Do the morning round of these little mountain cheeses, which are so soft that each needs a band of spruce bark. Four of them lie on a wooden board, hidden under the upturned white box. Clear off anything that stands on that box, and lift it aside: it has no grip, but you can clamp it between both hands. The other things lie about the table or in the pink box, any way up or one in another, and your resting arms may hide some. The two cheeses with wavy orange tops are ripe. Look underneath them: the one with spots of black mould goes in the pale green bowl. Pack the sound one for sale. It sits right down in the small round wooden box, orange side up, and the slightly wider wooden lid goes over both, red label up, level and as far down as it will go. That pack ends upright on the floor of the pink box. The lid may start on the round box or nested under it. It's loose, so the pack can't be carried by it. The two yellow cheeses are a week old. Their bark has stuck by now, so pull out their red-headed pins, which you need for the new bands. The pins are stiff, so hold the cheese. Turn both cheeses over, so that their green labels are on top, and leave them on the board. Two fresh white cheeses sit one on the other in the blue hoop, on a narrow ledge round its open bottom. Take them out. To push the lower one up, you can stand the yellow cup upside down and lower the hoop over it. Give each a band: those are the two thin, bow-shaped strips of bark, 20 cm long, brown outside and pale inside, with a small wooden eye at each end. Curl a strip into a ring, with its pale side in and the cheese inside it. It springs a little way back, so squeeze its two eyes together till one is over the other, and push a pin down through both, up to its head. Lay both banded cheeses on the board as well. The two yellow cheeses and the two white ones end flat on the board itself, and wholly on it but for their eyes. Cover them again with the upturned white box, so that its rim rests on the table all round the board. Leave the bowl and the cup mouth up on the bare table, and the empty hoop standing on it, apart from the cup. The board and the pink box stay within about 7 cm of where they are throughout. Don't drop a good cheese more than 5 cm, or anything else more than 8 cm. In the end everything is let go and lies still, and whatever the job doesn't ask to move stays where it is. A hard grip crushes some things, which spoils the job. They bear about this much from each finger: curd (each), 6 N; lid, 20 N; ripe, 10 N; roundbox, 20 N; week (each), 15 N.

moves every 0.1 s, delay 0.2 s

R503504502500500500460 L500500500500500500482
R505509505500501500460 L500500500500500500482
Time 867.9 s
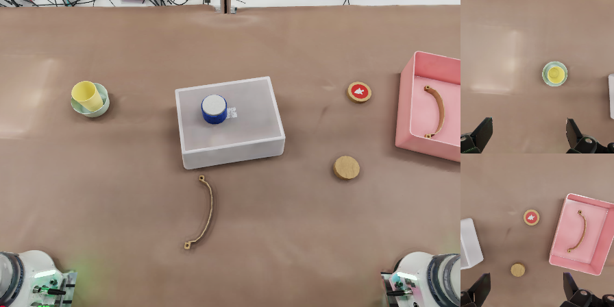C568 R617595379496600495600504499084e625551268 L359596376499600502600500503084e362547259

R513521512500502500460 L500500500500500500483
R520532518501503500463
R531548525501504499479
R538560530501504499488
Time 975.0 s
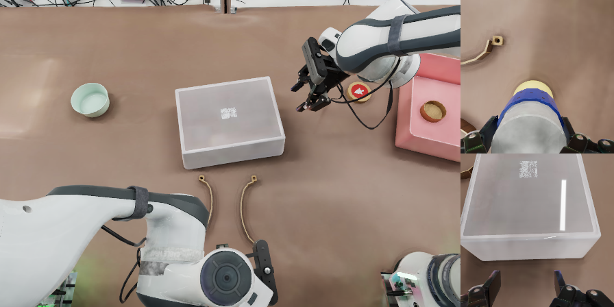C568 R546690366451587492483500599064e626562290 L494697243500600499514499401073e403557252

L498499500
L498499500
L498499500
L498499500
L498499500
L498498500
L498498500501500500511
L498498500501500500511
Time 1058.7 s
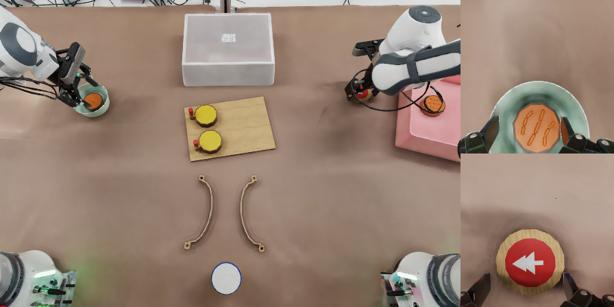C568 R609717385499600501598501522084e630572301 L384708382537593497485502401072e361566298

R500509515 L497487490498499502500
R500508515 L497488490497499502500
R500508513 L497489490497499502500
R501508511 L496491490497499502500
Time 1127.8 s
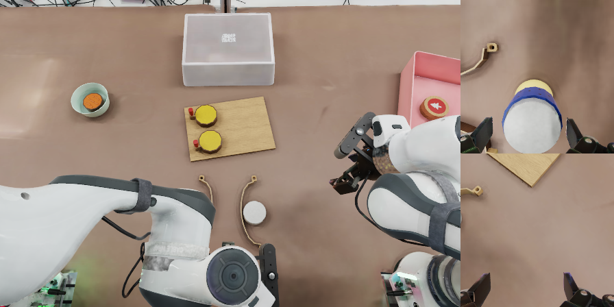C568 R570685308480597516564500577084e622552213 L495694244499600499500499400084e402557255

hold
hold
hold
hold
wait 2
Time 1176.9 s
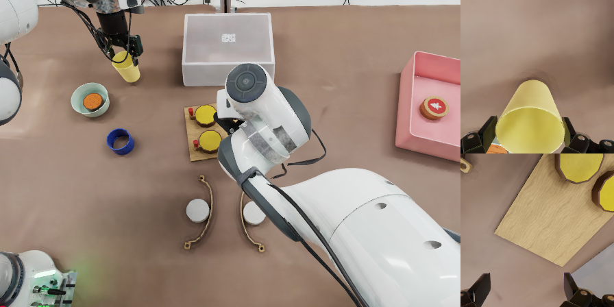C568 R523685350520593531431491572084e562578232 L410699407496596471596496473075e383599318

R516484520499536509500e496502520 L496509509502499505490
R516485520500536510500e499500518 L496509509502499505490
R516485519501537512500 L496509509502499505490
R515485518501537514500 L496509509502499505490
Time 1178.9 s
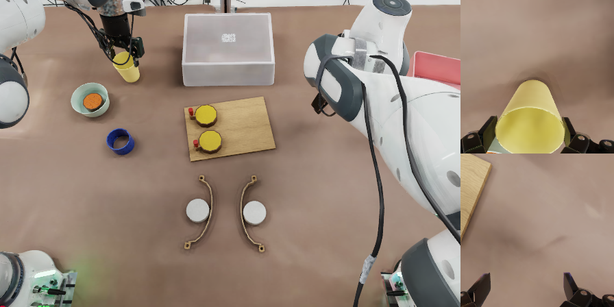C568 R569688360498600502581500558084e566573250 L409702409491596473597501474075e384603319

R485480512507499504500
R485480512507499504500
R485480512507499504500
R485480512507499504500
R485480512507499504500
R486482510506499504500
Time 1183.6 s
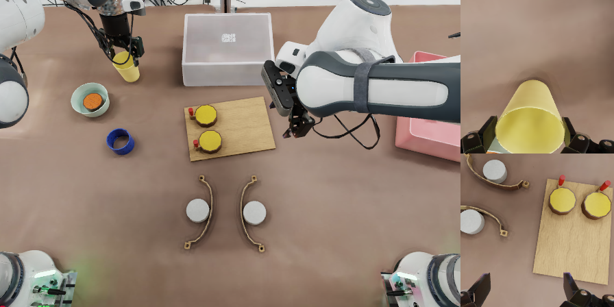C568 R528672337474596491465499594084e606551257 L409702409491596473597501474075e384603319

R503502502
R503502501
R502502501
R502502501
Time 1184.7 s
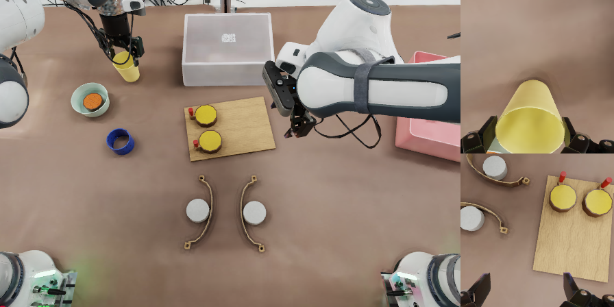C568 R529673338474596491465500594084e606551258 L409702409491596473597501474075e384603319

R500501501500499498500e496501499
R499502501501497497500e492502499
R495502501501492496500e485504499
R491504501501487494500e477507500
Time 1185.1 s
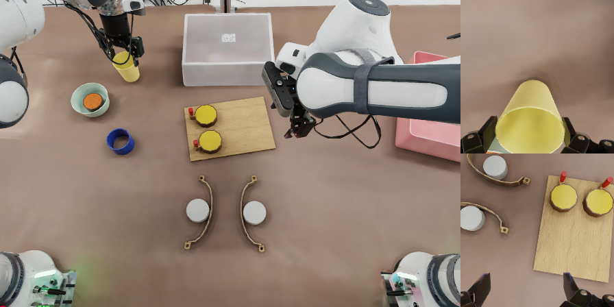C568 R529673337475596491465500594084e606551258 L409702409491596473597501474075e384603319

R487508502500481492500e467511502
R485514503499476490500e457516506
R485524501497472488500e449522512
R484534498494469487500e445528519
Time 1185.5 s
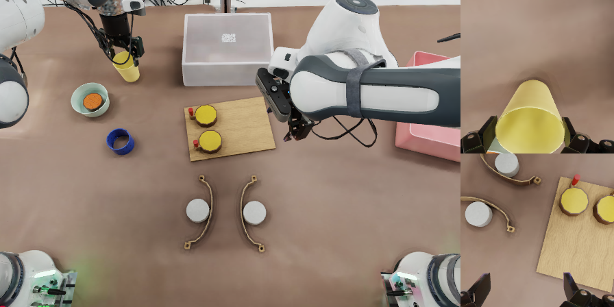C568 R527673335480597487453502589084e603552258 L409702409491596473597501474075e384603319

R483543493490467488500e444533528
R483549487486466490500e447539537
R483552483481465493500e453543545
R483550478477466497500e461546552
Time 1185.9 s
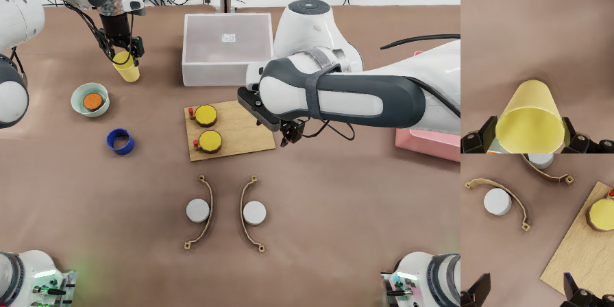C568 R524681330496597477430514570084e592557263 L409702409491596473597501474075e384603319

R482544476473467502500e471549557
R480536475471470507500e481550560
R479525477470472511500e490550561
R478514480470476515500e498549559
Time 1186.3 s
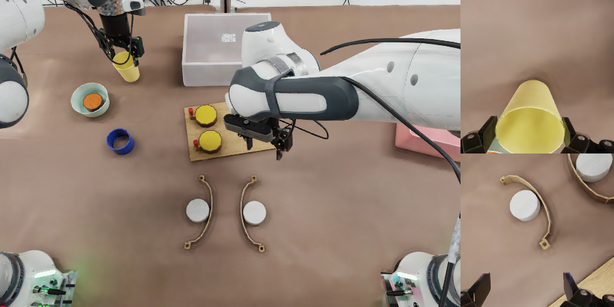C568 R520695320511588453411530534084e583569278 L409702409491596473597501474075e384603319

R477504484471479518500e505546555
R477495490474482520500e509543550
R479490495477485521500e512540544
R481488498480488520500e512535537
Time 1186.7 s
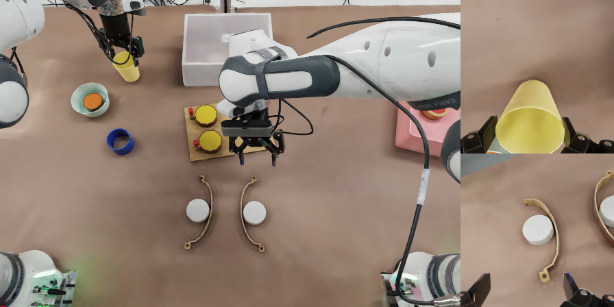C568 R516696314512576436403523509084e584578291 L409702409491596473597501474075e384603319

R485489500484491517500e510530529
R488494499488494512500e505524521
R490500497492496508500e500519513
R492505495495497504500
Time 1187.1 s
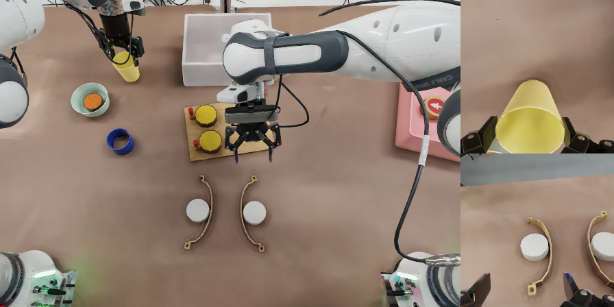C568 R513691315507565425400506496084e589585301 L409702409491596473597501474075e384603319

R493507494496497503500
R494507493496497502500
R494507494497497502500
R495507495497497502500
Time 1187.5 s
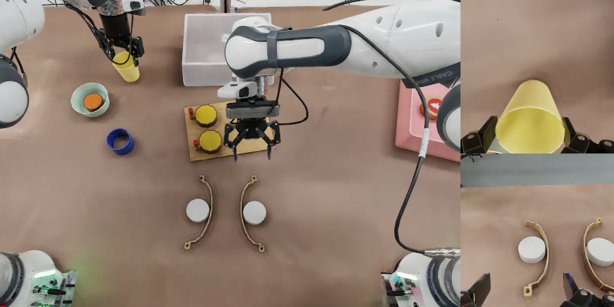C568 R512690315505563423400502495084e590587303 L409702409491596473597501474075e384603319

R495507495497498502500
R495507495497498502500
R495507495497498502500
R495507495497498502500
R495507495497498502500
R495507495497498501500
R496506497
R496503498
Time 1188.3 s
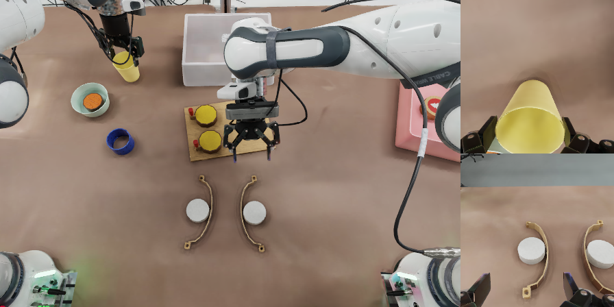C568 R512690315506563422400501494084e589588303 L409702409491596473597501474075e384603319

R497501499
R498499499
R498499499
R499499499
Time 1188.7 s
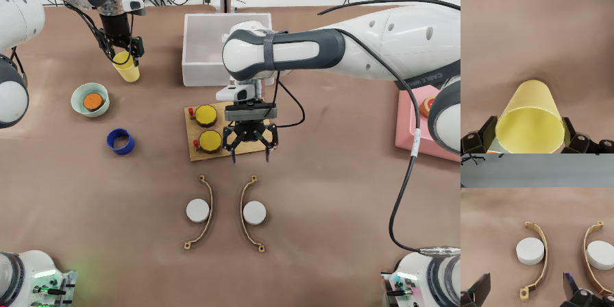C568 R511692314506561421400500493084e589590304 L409702409491596473597501474075e384603319

hold
hold
hold
hold
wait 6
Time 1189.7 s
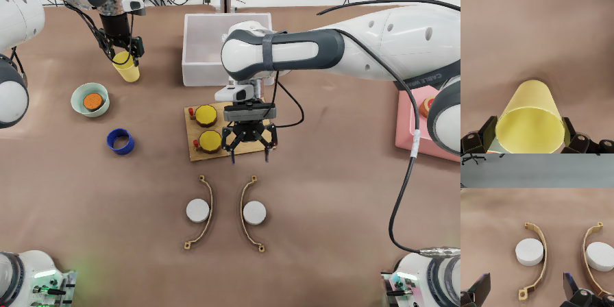C568 R511691314506561421400500492084e588590304 L409702409491596473597501474075e384603319

L500500500500500500514
L500500500500500500510
L500500500500500500510
L500500500500500500508
hold
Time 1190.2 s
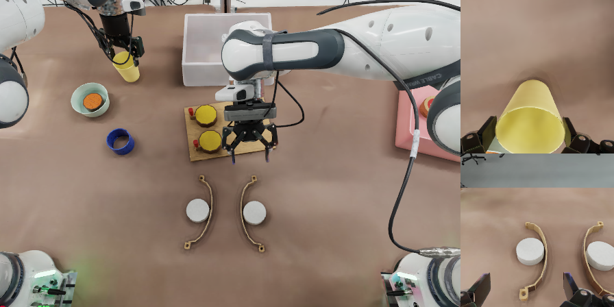C568 R511691314506561421400501492084e588590304 L409702409491596473597501474080e384603319

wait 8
L500494500
L500489500
L502476497
L504465495
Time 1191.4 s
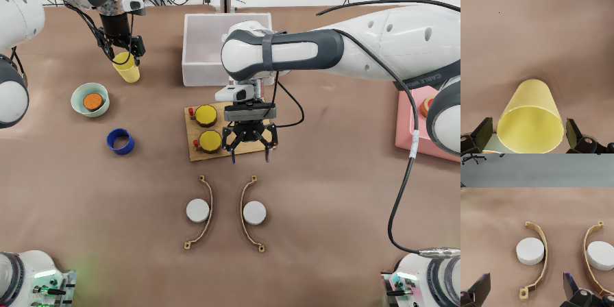C568 R511692314507561421400501492084e588590304 L409701409491596473597501474084e384602319

L517464475502498500500
L529467457503497500500
L541478435504495500500
L548487418505495500500
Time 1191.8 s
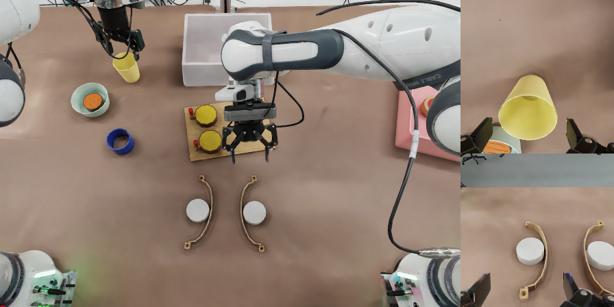C568 R511692314506561421400501492084e588590304 L412695409492596474597501475084e384598317

L548494407505495500500
L545497403505494500500
L541498403504494499460
L539499405505493499460
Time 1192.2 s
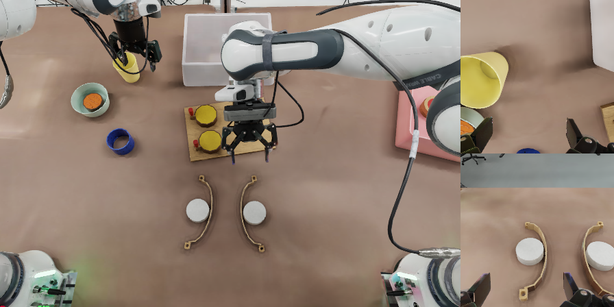C568 R511691314506561421400501492084e588590304 L428691392493597479597502478084e388582306

L538499408505493498460
L538500410505493498460
R505500500500500500460 L539500411505493498460
R510500501500500500460 L539499413505492498460
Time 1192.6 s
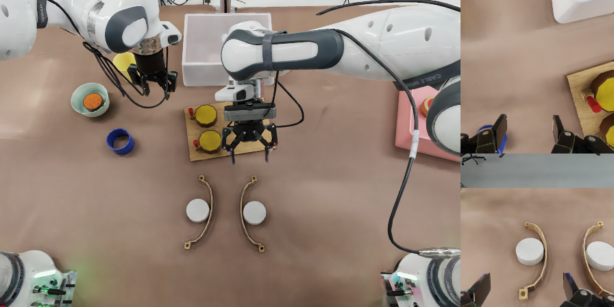C568 R511691314506561421400500492084e588590304 L444692368493598483598504481049e390569293

R523500502500500500460 L539499415506492498469
R536500503500500500460 L539499416506493497484
R555500504500500500460 L538499417506493497495
R571500504500500500460 L537500418505493498500
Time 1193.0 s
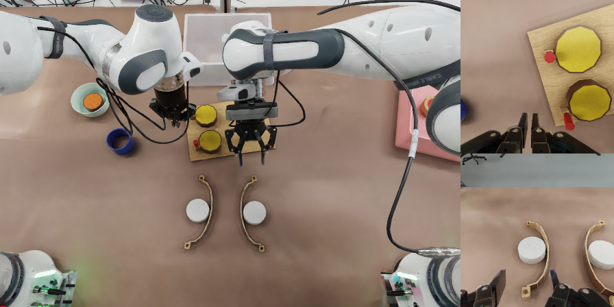C568 R513692316506561421400500492044e590589304 L462693342495599488599504487000e393562282

R578501503501500500467 L536500420505493498500
R579503501502500500482 L536500422506493499500
R533504495503500499495 L536500424507493499500
R487506489504499499500e501498499 L535500426507494499500
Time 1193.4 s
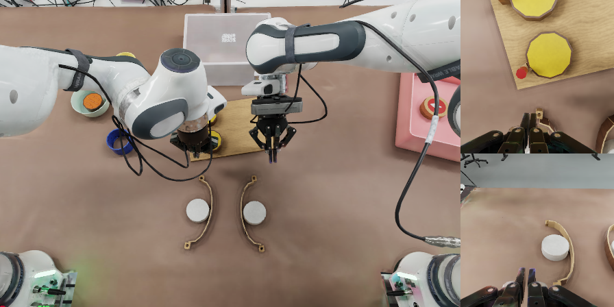C568 R529693318505559419400499493003e595585304 L476694321497600491600502491000e396560274

R451509485505498498500e484515503 L535500427507494499500
R431512483504498498500 L536501429507494499500
R433519488504498497500 L537503430507494499500
R440526495503499498500 L540505431506494498500
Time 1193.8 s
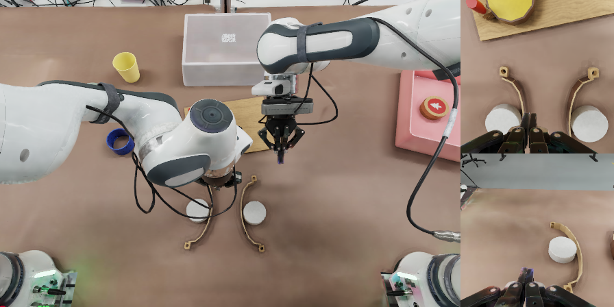C568 R529692316504559420400498494000e598583304 L490694298497600496600502496000e400559267

R460533502 L542509435506494498500
R476537506 L544511438506494498500
R489533509 L541516447506494499500
R496528510502501498500 L538520453505495499500
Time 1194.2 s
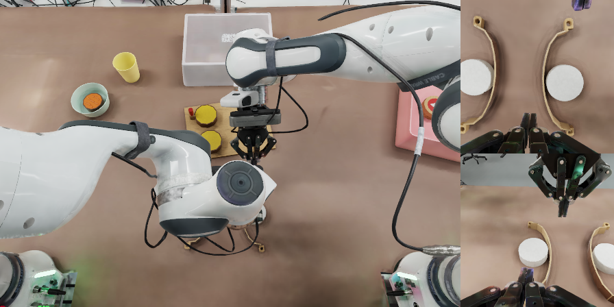C568 R513696312506560420400498492000e589590304 L503694275499600502600501501000e406561261

R498519509502501498500 L526526470503496500500
R498512507503500498500 L516531485503497500500
R499508506503500498500 L507528499502497501500
R499507506503500498500 L502523506502498500500
